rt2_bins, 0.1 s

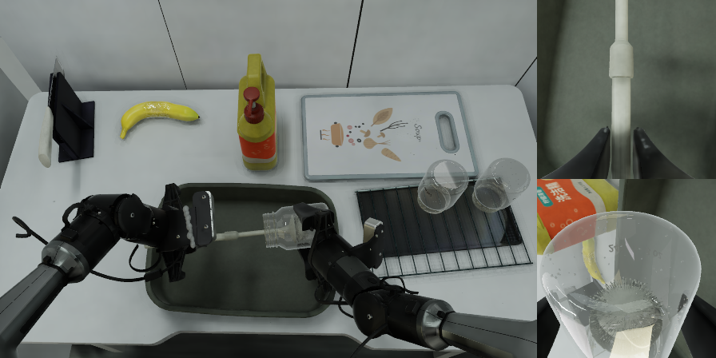R 275 -14 136, 71 48 -51, -55 -7 -83, 76. L 255 165 138, 19 -33 -93, -98 -14 -16, 15. Camera -5 0 869, 46 6 -89, 3 -100 -5

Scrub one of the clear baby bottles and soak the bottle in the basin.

0 128 128 128 128 128 128 113 129 118 128 128 128 128 255
